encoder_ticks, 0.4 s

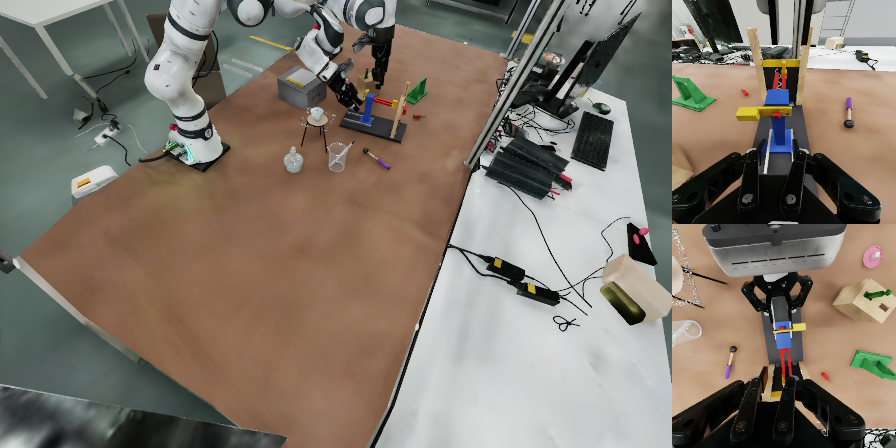R joints 27 35 26 -84 -24 122 -123, 515 4 219, 14 3 -99, -5 100 2, 30. L joints 57 -69 -117 -115 -8 160 -84, 434 8 87, 80 11 -59, 13 -99 0, 45. Camera 860 -1147 876, -22 54 -81, 89 46 7
2350,2448,2344,1095,1780,3433,650,30,2697,1261,715,738,1954,3873,1089,45

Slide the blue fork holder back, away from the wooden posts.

2369,2484,2345,1144,1761,3414,607,30,2697,1267,714,732,1953,3877,1092,46
